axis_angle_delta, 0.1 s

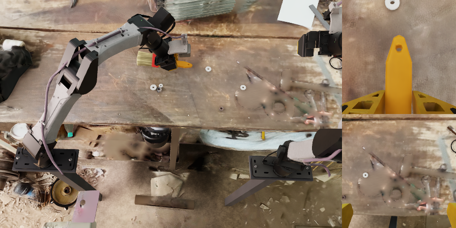R 275 -440 312, 48 1 -88, 3 -100 0, 94. L 378 -28 52, -2 -53 -85, -100 1 1, 24. Camera -253 -15 1011, 40 0 -92, 3 -100 2

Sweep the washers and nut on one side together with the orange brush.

right position: 0.0 0.0 0.0; rotation: -0.04 -1.00 0.01 0.1
left position: -0.1 0.0 -0.4; rotation: -0.96 0.27 -0.01 0.8; gripper: 0.0
